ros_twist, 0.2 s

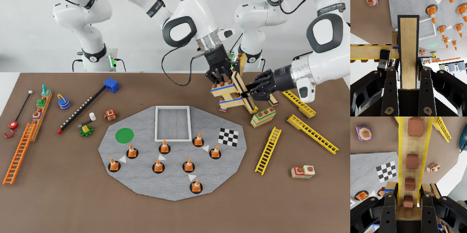R 418 203 202, 45 48 -75, 23 75 62, 33. L 485 235 254, -24 -68 -69, 92 -38 6, 31. Camera 1055 -45 890, -59 4 -81, 3 100 3

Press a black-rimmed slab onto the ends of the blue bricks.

right_twist: {linear: {x: 0.000, y: 0.000, z: 0.000}, angular: {x: 0.00, y: 0.00, z: 0.00}}
right_gripper: {position: 0.000}
left_twist: {linear: {x: -0.015, y: 0.011, z: -0.013}, angular: {x: 0.00, y: 0.00, z: 0.00}}
left_gripper: {position: 0.000}
